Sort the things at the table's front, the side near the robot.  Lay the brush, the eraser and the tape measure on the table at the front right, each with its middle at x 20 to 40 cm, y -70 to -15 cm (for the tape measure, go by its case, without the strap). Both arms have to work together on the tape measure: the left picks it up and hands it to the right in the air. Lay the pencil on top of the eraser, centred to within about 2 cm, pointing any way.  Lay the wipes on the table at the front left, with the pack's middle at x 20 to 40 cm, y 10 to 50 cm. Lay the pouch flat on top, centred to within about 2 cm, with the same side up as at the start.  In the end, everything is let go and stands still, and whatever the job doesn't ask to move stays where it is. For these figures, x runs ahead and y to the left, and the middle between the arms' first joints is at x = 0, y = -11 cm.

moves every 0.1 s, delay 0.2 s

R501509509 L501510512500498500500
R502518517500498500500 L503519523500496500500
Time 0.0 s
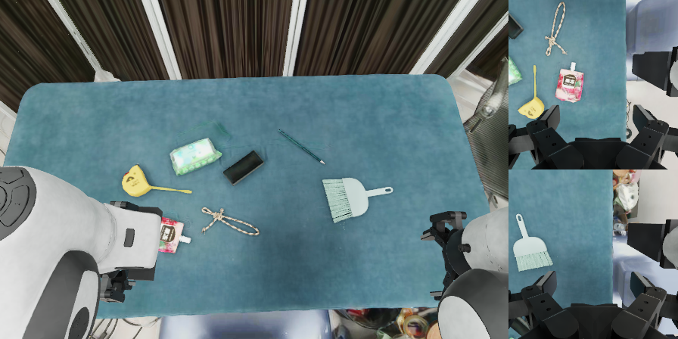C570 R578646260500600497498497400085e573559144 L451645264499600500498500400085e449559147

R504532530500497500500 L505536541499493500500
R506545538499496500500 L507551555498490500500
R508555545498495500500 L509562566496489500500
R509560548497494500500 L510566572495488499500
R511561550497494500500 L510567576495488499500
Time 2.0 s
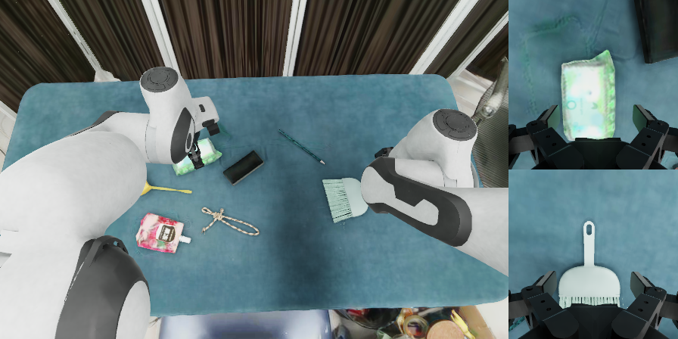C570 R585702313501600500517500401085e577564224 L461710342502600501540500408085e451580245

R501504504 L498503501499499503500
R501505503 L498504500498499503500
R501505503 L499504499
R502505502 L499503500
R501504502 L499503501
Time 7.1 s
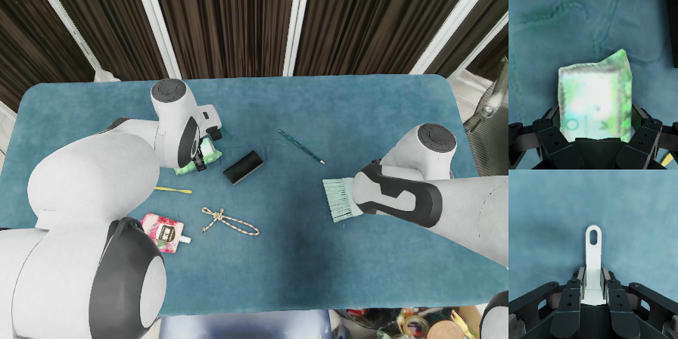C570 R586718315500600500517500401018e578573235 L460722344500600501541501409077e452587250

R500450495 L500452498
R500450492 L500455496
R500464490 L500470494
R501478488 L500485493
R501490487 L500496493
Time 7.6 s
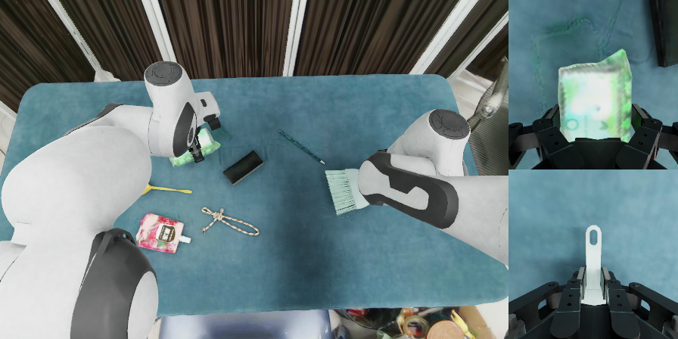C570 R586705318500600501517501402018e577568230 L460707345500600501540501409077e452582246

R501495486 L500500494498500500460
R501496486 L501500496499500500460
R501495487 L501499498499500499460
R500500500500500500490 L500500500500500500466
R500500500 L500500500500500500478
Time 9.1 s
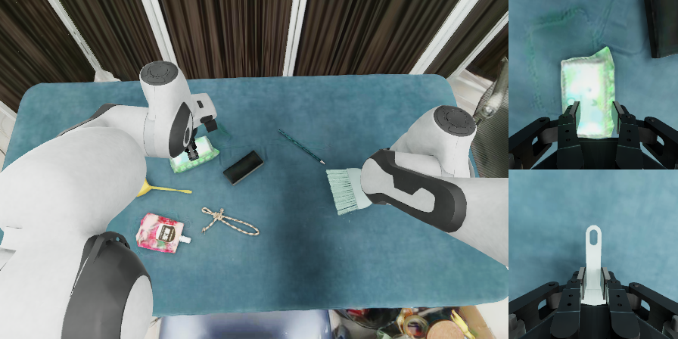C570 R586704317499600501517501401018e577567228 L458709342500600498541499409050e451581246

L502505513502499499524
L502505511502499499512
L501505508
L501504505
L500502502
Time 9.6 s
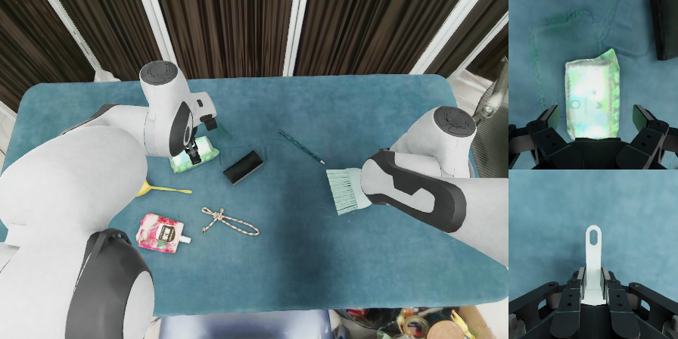C570 R586704317499600501517501401018e577567228 L458710345500600500541500409085e451582247

hold
L500498499
L500497499
L500498498
L499498498
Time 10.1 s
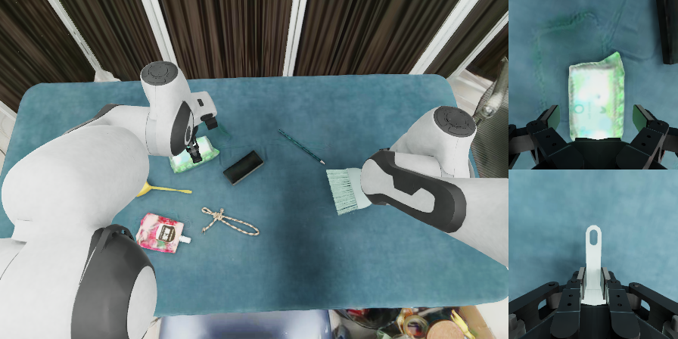C570 R586704317499600501517501401018e577567228 L458712346501600500542500409085e451584248

L499498498
L500498498
L500498498
L500498498
L499505498
L499512499
L500517499
L500522499
L501521499
L501520500
L501517500
L501516501
L500513501
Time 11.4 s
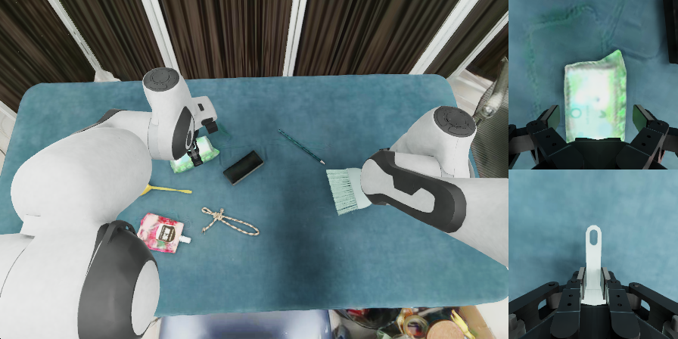C570 R586704317499600501517501401018e577567228 L458716345501600500542500409085e451586249

L500513501
L501514501
L501513501
L501511501
L501509501
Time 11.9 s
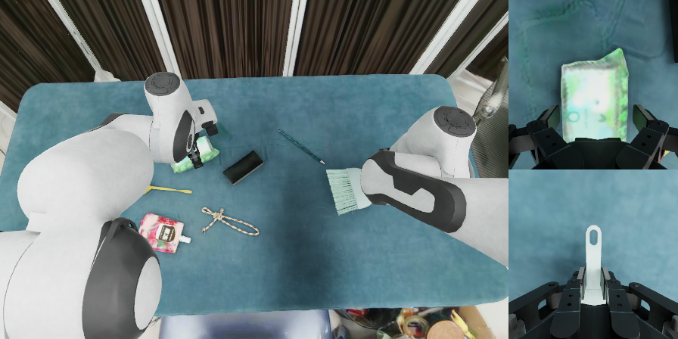C570 R586704317499600501517501401018e577567228 L458719345501600500542500409085e451587250

L501507502
L501507502
L501506501
L501505501
L501503501
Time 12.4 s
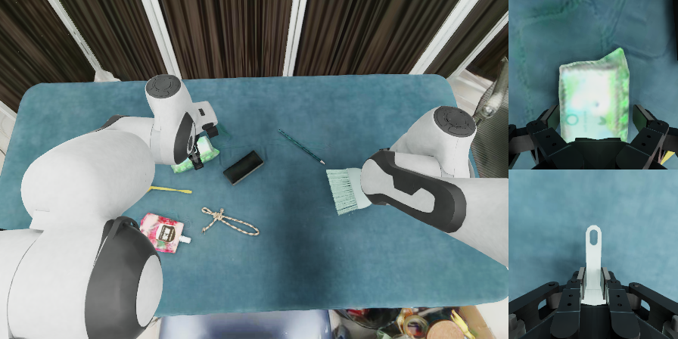C570 R586704317499600501517501401018e577567228 L458721345501600500542500409085e451588251

hold
L500499502
L500499502
hold
hold
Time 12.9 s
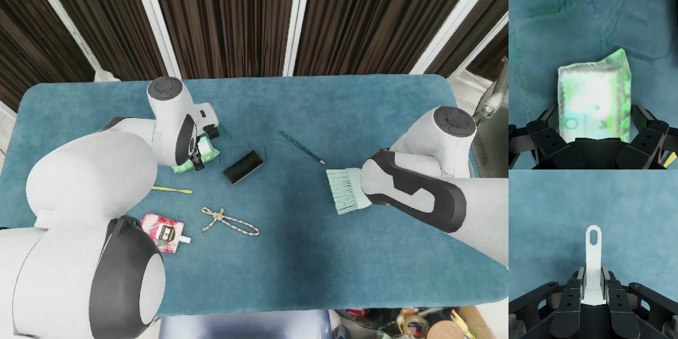C570 R586704317499600501517501401018e577567228 L458722345501600500542500409085e451589251

hold
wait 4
L500499500499500501495
L500500499499500501495
L500500499499500501485
L500500499499500500489
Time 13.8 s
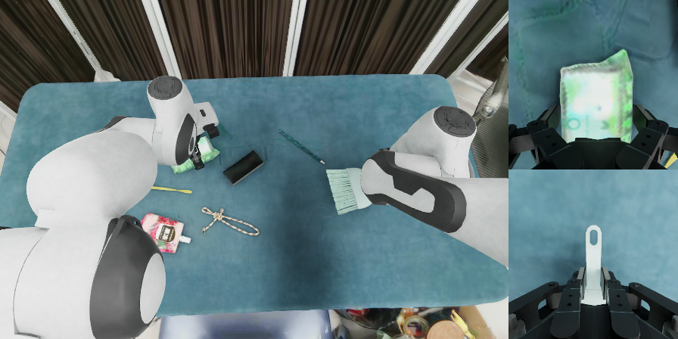C570 R586704317499600501517501401018e577567228 L458722345500600501542500409083e452589251

L499500499500500500460
L499502499500500500460
L499501499500500500460
L499501499500500500460
hold
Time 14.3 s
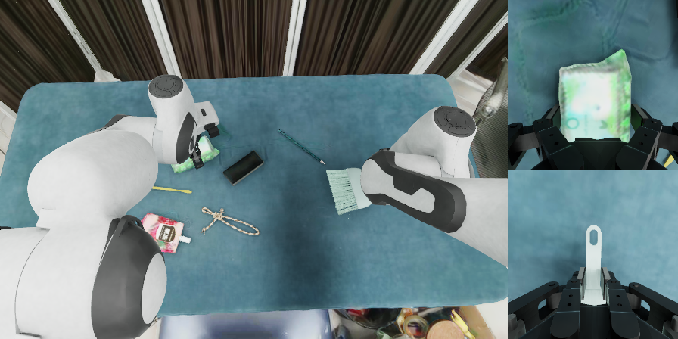C570 R586704317499600501517501401018e577567228 L458722345500600500541500409077e452588251

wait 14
L500496499
L500492499
L500484499
L500476499
L500464499
L502453499
L503449498
L504450497
L504462495
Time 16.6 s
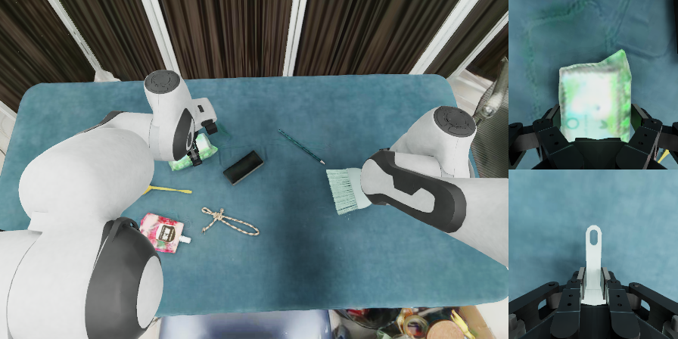C570 R586704317499600501517501401018e577567228 L457717346500600500542500409077e451587250

L504474494
L504483493
L504487494
L504487495
L505486497
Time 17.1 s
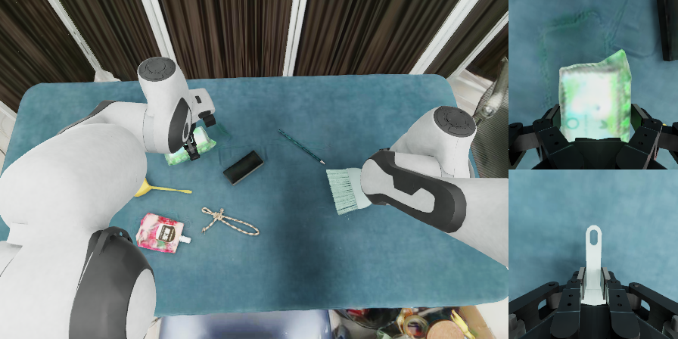C570 R586704317499600501517501401018e577567228 L457709346500600500542500409077e451582247

L505486497
L504489497
L502493497
L501498498
L500502499
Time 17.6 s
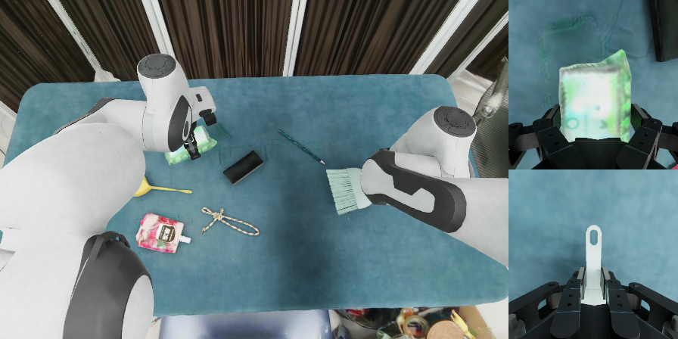C570 R586704317499600501517501401018e577567228 L458706346500600500542500409077e451581245

L500504500
L500503501
L500502503
L500502503
L500502504
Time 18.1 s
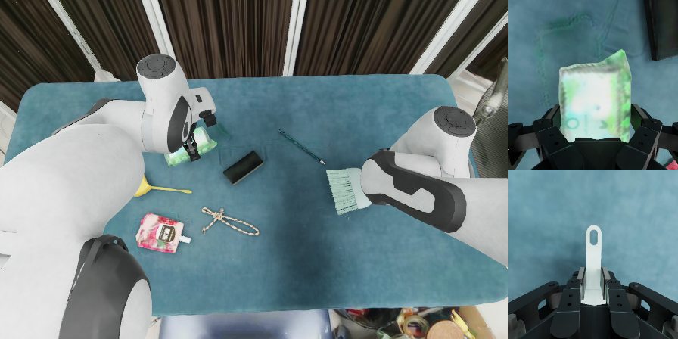C570 R586704317499600501517501401018e577566228 L458705344500600500541500409077e451579244

L500502504
L500502504
L500502504
R509497491 L491499489500503500490
R518494482 L481496475500507500490
R531491468 L466492452500511500490
R540487455499500500490 L453486432501514500490
R546483445 L446482417501516500490
R547481439 L445480408501518500490
R546483437 L447482404501518500490
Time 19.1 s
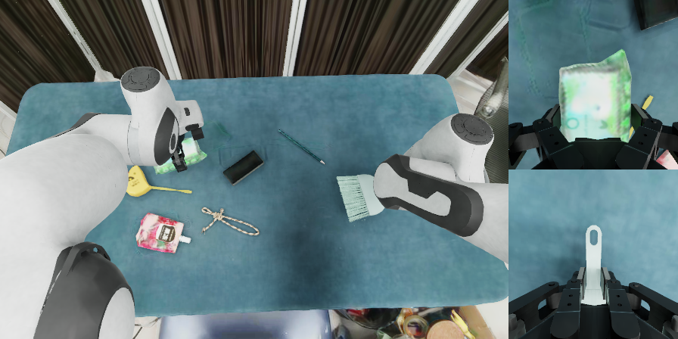C570 R595705311499600499518499402018e580565225 L449706335500600499530499405077e448575240

R544486436 L450485404501518500490
R543491437 L452490405502518500490
R542495438 L453493407502518500490
R537500444 L453498409502518500490
R533503449 L453501411502518499490
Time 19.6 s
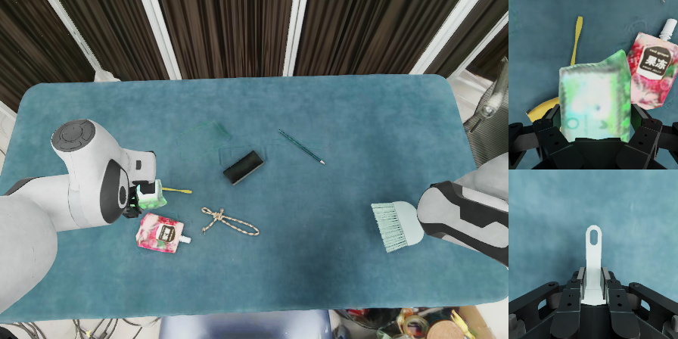C570 R615703291500600498518498402018e585560215 L427703304500600499507499400077e441562222

R521510462 L456505416502517499490
R511516473 L458508420502516499490
R502521484 L470516437502512500490
R498526491 L480523454502509500490
R497525495 L493528474501505500490
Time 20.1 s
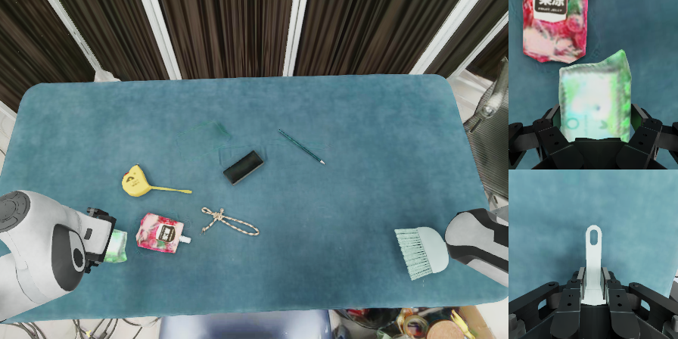C570 R628707277500600499518499402018e588559212 L407707274500600499484499401077e437556209

R497522497 L500532488
R497517498 L502530496
R498512499 L502526498
R499509500 L502521500
R499508501 L501516502
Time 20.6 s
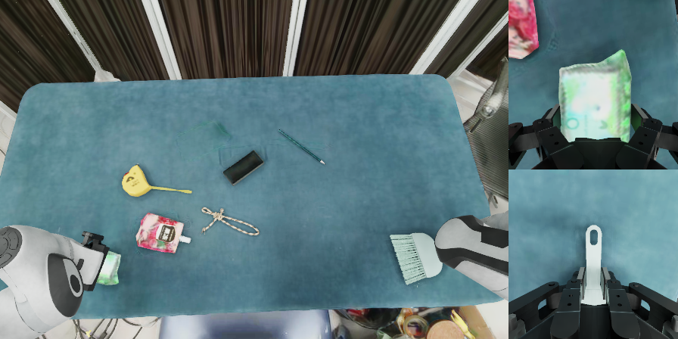C570 R627714275500600499518499402018e590562217 L403715264500600500478500403077e434558212

R499508501 L500512503
R499508501 L500510503
R499507501 L500508503
R499505501 L500506502
R500504502 L500505502
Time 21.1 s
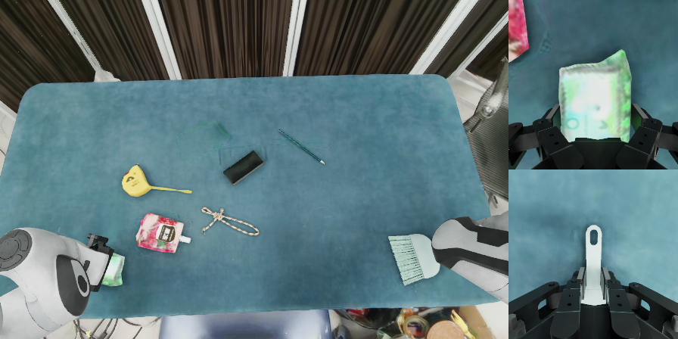C570 R627717275500600499518499402018e591563218 L404720264500600499477499403077e431561217

R500503502 L500504502
R500502502 L500504502
R500502502 L500504502
R500502501500500500528 L500503501501500500514
R500501501499500500528 L500503500501500500509
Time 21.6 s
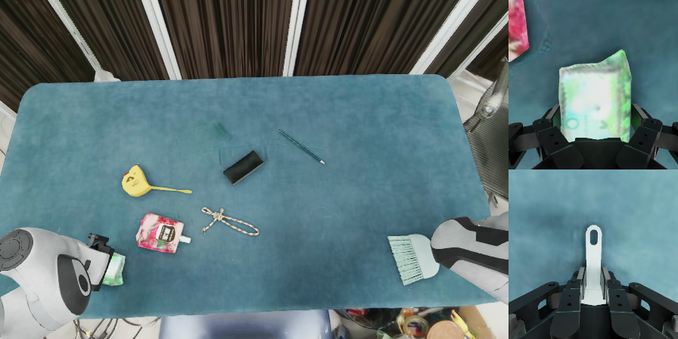C570 R627717275500600500518500402018e591563219 L404720265500600500477500403077e431561218

R500501501499500500528 L500501500500500500509
R499500500499500500517 L500500500500500500505
hold
hold
hold
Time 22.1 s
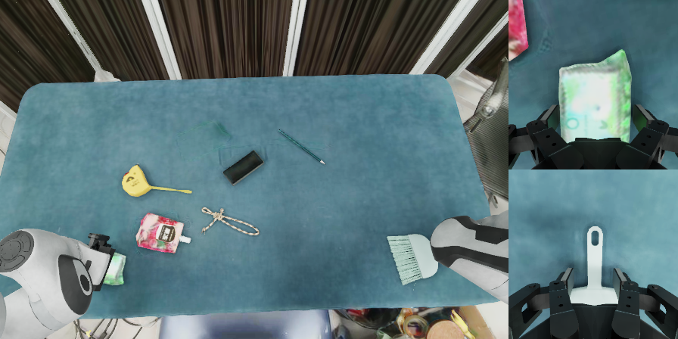C570 R627718275500600500518500402046e592563220 L404721265500600500477500403085e430562219

hold
hold
hold
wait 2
R502499499
R502499500
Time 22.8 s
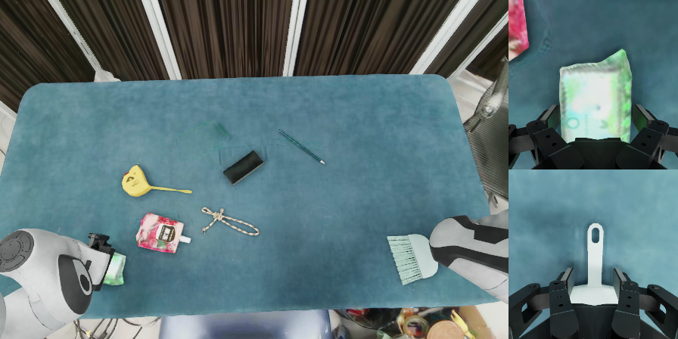C570 R626718275499600499518499402046e591563220 L404721265500600500477500403085e430562219

hold
hold
hold
hold
hold
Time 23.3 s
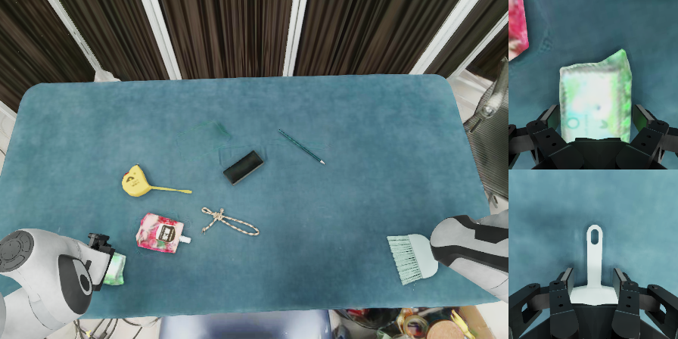C570 R627718275499600499518499402046e591563220 L404721265500600500477500403085e430562219

R500493498 L500496499
R500487498 L501492498
R499475499 L501489498
R498463500 L501486498
R480454508502498500528 L501482497
R462450515502496500528 L501479497
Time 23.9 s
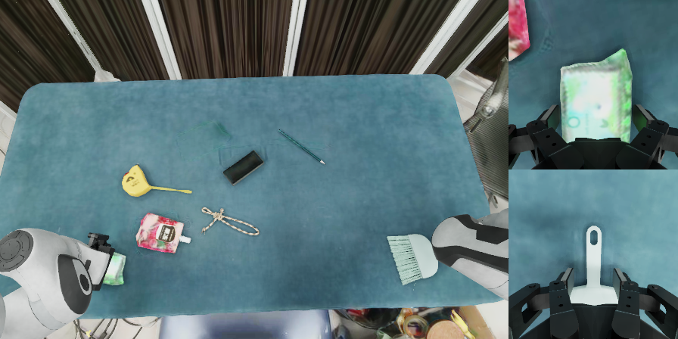C570 R627716275500600498518498402046e590563218 L404721265500600500477500403085e431561218

R439459523502494500525 L502474496
R424469526502492500513 L503469496
R416480527501491500500 L506463496
R415487526501491500500 L510459496
R418491527500491501500 L521462499
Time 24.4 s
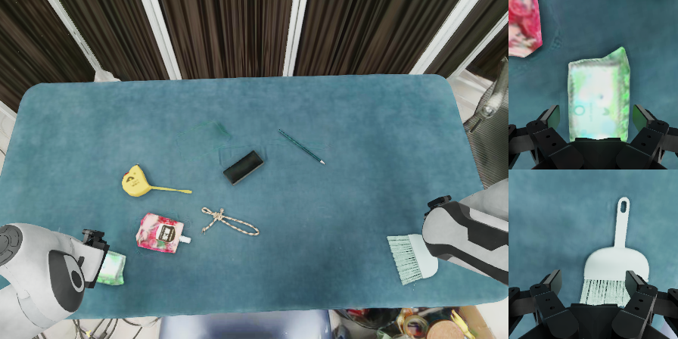C570 R611702285500600499523499403074e583557210 L403714266501600500478501403085e434558212

R421492530500491501500 L532467501
R424493533500491500500 L541476503
R424496536501491500500 L546483504
R424501537500491500500 L547488505
R423506538500491500500 L546491505
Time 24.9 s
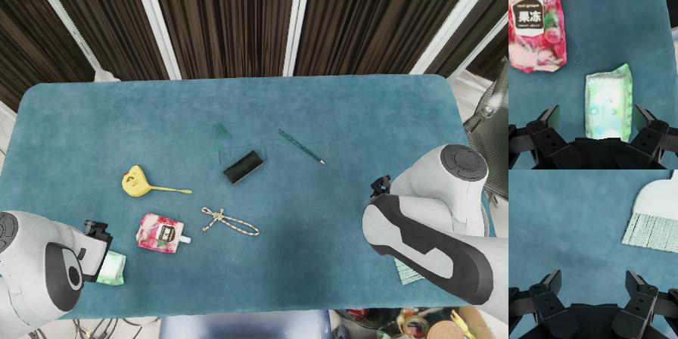C570 R579698296500600499534499406074e575557211 L412703270502600501477502403085e441554202

R423508540499491500500 L545493506
R422508541499491500500 L544495506
R422509542499491501500 L543497507
R421510543499491501500 L543498507
R421512543500491501500 L542501509
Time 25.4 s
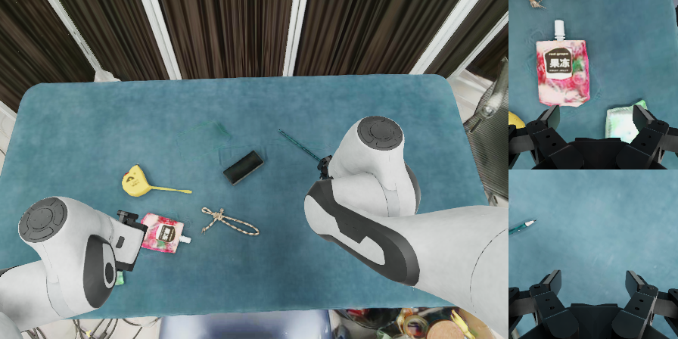C570 R548698308501600500545499411074e568562219 L430701275502600501476501403085e446553200

R421514543500491501500 L542504511
R420517543500491501500 L539507512
R420520544499491501500 L537511513
R426520542499492501500 L532514513
R432520540499493501500 L528516513
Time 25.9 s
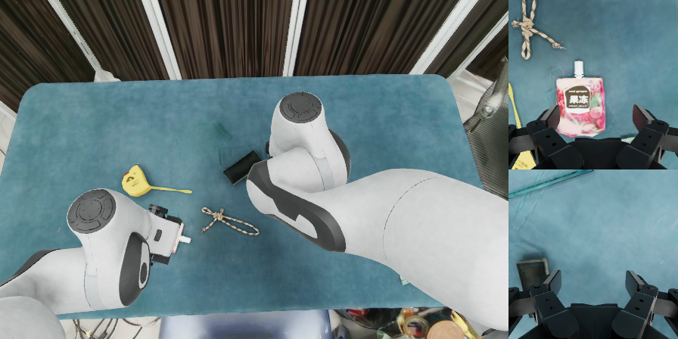C570 R516701322501600500556499417074e557573232 L448701278501600501476501403085e449553201

R448516533500494501500 L523516513
R461512527500496501500 L519516512
R477507519 L512513509
R488502513 L506509507
R495499509 L502507505
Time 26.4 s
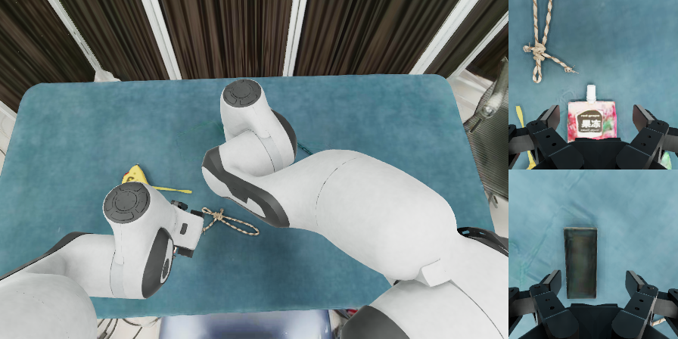C570 R497707331501600499562498421074e548585241 L456704281501600500476500403085e450554206

R497497506 L501505504
R498497505 L500504504
R498498504 L500504504
R498500502 L500504503
R499501501 L500504503
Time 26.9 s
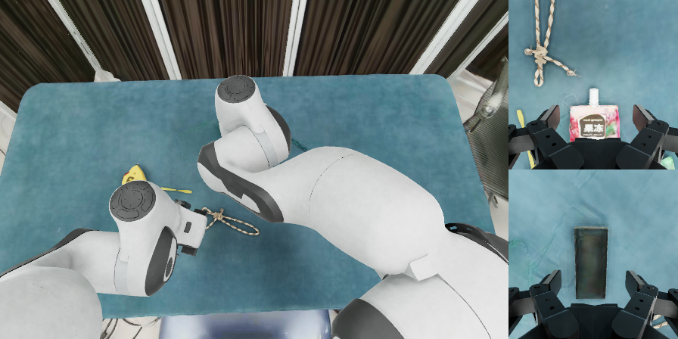C570 R495707333501600499562499422074e547588243 L457705281501600500477500403085e450555209

L500503502
hold
hold
hold
L498498500
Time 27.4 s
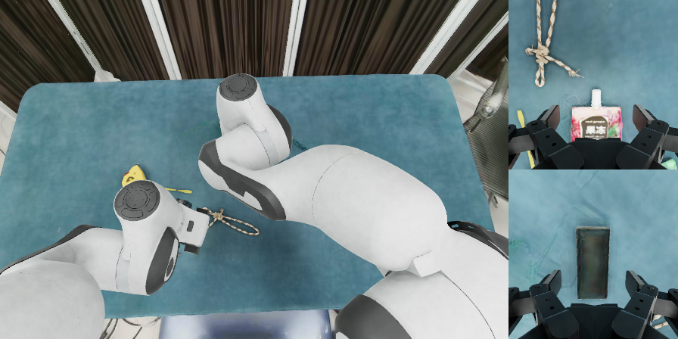C570 R495707334500600499562499421074e548588243 L458706282500600500477500403085e449556210

L498498499
L498498499
L498498499
L498498499
L498498499
R499511502 L501510499500500500460
R498522503 L503521499500501500460
R498529504 L503530499500500500461
R498533504 L504537498499500500476
R497529505 L504534498499500499490
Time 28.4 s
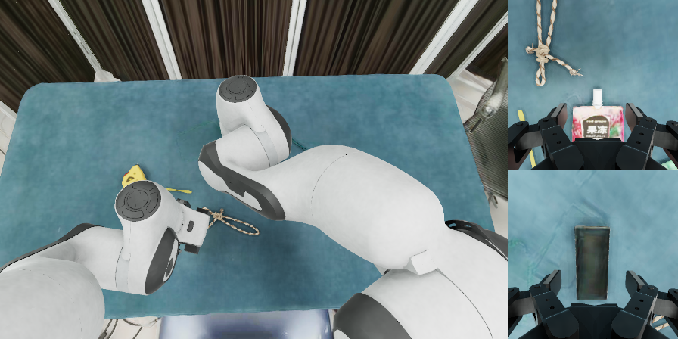C570 R495710333501600498562498422074e548590244 L457709283499600501477501403054e449557213

R498522506 L505529499
R498514506 L505520502
R498508506 L504513504
R499504506 L502508505
R499503505 L500506504
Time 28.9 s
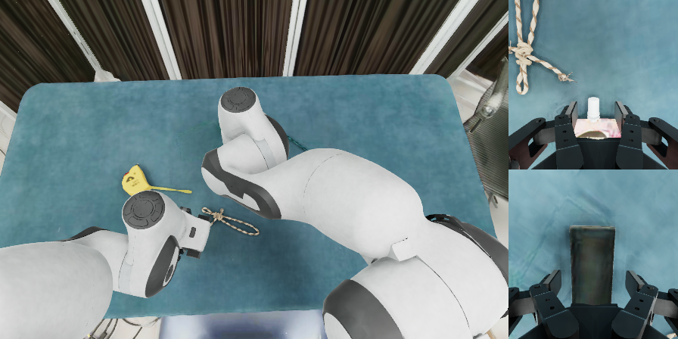C570 R495718333500600497562497422074e547595247 L457717281500600500477500403045e448561221

R499503504 L501505503500500501495
R499503504 L502505502500500500495
R499503503502500500491 L503505502500500500490
R500503503502500500491 L504505502500500500494
R500502503502500500485 L504504502500500500488
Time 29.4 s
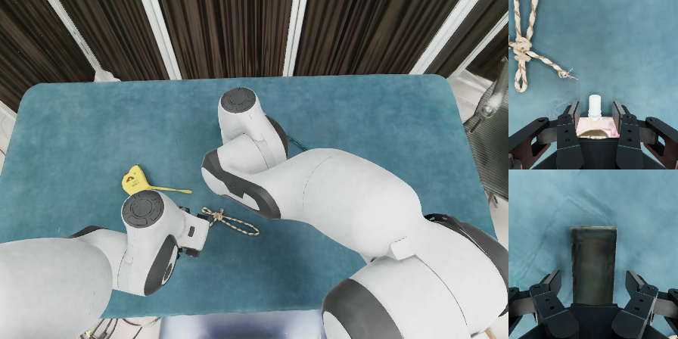C570 R495719333500600497562497422074e547595247 L456718282500600500477500403039e447561222

R500502503502500500493 L504504501500500500492
R500501502502500500487 L504503501500500500486
R501501501502500500493 L503503501500500500493
R501500499501500500483 L502501501500500500482
R501500498501500500489 L500500500500500500489
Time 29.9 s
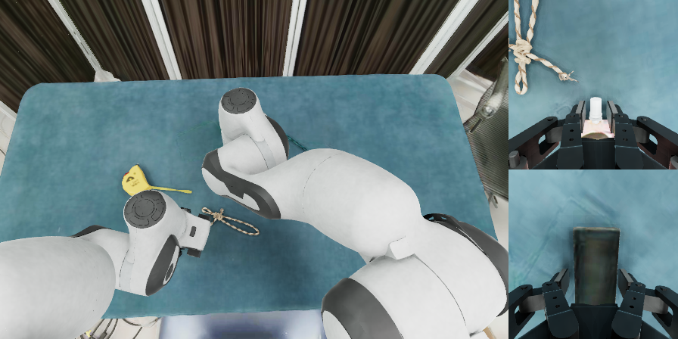C570 R495719334500600498562499422054e547596247 L457719282500600500477500403023e448562223

R502499497500500499460 L500499500500500500480
R502499497500500499460 L499499500500500500485
R502492497500500500460 L499491500500500500485
R502484496500500500460 L499484500500500500485
R502469496 L499468499
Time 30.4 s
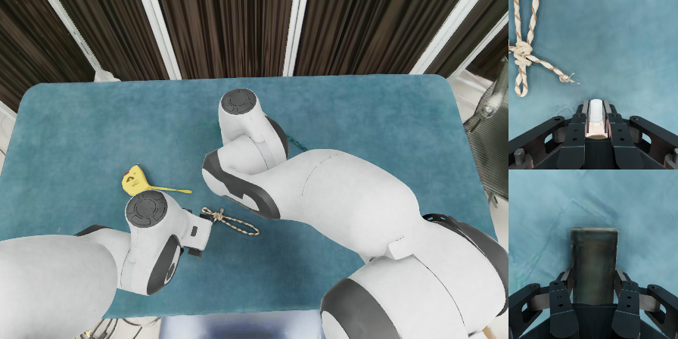C570 R494719334500600499562499422046e547595247 L457719282500600500477500403015e448561222

R502454496 L499453498
R503450495 L499448497
R504452491 L497448495
R504466489 L496462493
R503480488497500500490 L496476489
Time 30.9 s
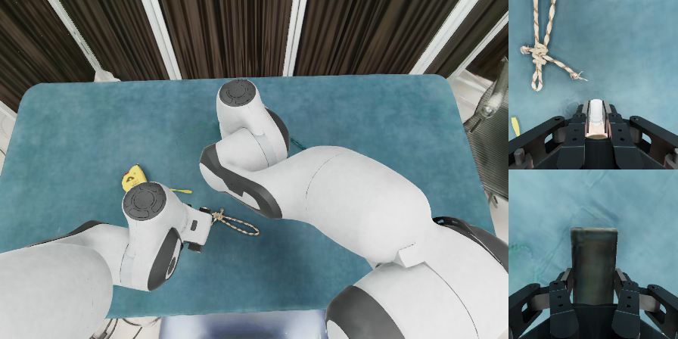C570 R494710337500600502562501422046e547592245 L458711284500600501478500402015e449559217

R502491488496500500490 L497487487
R502495488496500500490 L497493486
R501495489496500500490 L498494488
R501494491497500501490 L498493489
R500493492 L498493491
